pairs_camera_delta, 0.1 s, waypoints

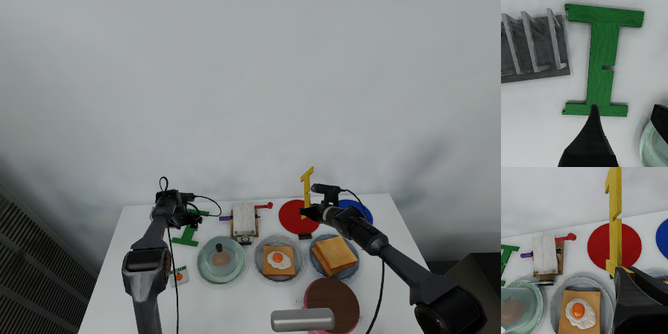R 208 144 885, -18 4 98, 98 13 17, 6. L -240 228 1024, 9 58 81, 99 5 -14, 60. Camera 959, -2 -70 -71

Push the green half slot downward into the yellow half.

R: position x=+0 y=+0 z=+0 rotation rx=-0.5 ry=-0.4 rz=-0.5 grip=-6 | L: position x=-16 y=+7 z=+12 rotation rx=-0.9 ry=+0.2 rz=+3.6 grip=+1
